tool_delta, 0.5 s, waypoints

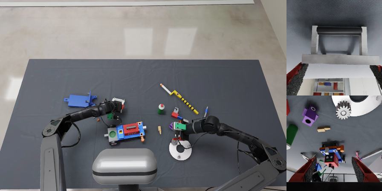R 197 1047 299, -62 78 9, -9 4 -99, 74. L -156 1146 512, 11 86 50, -98 0 22, 96. Camera 1208, 2 89 45, 100 -2 0

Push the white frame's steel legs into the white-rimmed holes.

R500500500500500500501 L501498532500500500501
